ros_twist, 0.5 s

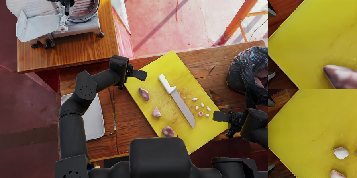R 257 -451 2, 0 0 -100, 97 -23 0, 96. L 523 116 7, 3 1 -100, -97 24 -2, 95. Camera 64 57 1238, 31 0 -95, 0 -100 0

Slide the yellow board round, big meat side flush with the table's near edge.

right_twist: {linear: {x: 0.018, y: 0.032, z: -0.001}, angular: {x: 0.01, y: 0.00, z: 0.04}}
right_gripper: {position: 0.096}
left_twist: {linear: {x: -0.025, y: -0.025, z: -0.002}, angular: {x: -0.01, y: 0.01, z: 0.04}}
left_gripper: {position: 0.088}
